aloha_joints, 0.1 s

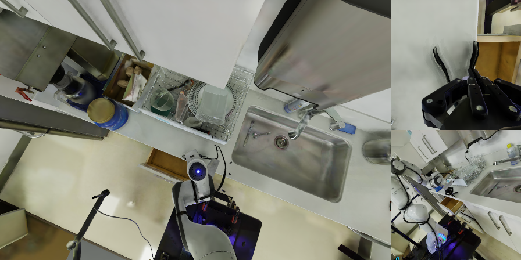R joints 25 6 8 -143 0 150 -56, 258 -397 21, 0 -1 -100, 4 100 -1, 6. Camera 290 -458 929, 6 -15 -99, -93 -36 0
[0.436, 0.096, 0.142, -2.502, 0.004, 2.624, -0.982, 0.07]

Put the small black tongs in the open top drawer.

[0.465, -0.042, 0.190, -2.512, 0.036, 2.489, -0.815, 0.00]
